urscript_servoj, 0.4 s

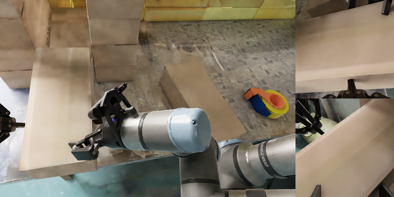R joints -17 -68 -145 -9 80 27, 299 55 244, 38 65 -66, 71 -66 -24, 88. L joints -52 -64 -127 -101 52 145, 351 202 240, 14 -67 -73, -97 7 -25, 0. Camera 85 7 754, 47 -24 -85, -25 -96 13
servoj([-0.3034, -1.1877, -2.5294, -0.1651, 1.3987, 0.4770]) # right
rq_move(0) # right
servoj([-0.9032, -1.1198, -2.2115, -1.7698, 0.9116, 2.5349]) # left
rq_move(255) # left

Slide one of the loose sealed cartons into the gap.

servoj([-0.4755, -1.3286, -2.4519, -0.0936, 1.5206, 0.3408]) # right
servoj([-0.9656, -1.2274, -2.2039, -1.5910, 0.8352, 2.4668]) # left
